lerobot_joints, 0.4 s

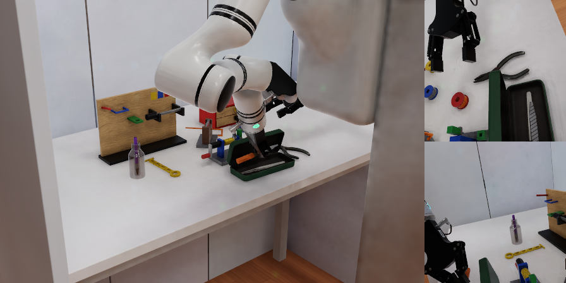R joints 21 102 -101 -35 -61 -82 62, 302 -92 113, 15 93 -33, 97 -21 -14, 66. L joints 5 -96 148 117 168 40 -143, 211 43 66, 40 -52 -76, -87 5 -49, 7. Camera -631 852 578, 72 -57 -39, -62 -78 0
{"right_j1.pos": 20.6, "right_j2.pos": 101.7, "right_j3.pos": -100.6, "right_j4.pos": -35.0, "right_j5.pos": -61.5, "right_j6.pos": -82.1, "right_j7.pos": 61.8, "right_grip.pos": 100, "left_j1.pos": 5.2, "left_j2.pos": -95.9, "left_j3.pos": 147.7, "left_j4.pos": 116.7, "left_j5.pos": 168.0, "left_j6.pos": 39.6, "left_j7.pos": -143.4, "left_grip.pos": 11}

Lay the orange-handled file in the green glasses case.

{"right_j1.pos": 20.6, "right_j2.pos": 101.7, "right_j3.pos": -100.6, "right_j4.pos": -35.0, "right_j5.pos": -61.5, "right_j6.pos": -82.1, "right_j7.pos": 61.8, "right_grip.pos": 100, "left_j1.pos": 6.7, "left_j2.pos": -99.4, "left_j3.pos": 146.9, "left_j4.pos": 114.7, "left_j5.pos": 167.5, "left_j6.pos": 39.8, "left_j7.pos": -139.9, "left_grip.pos": 0}
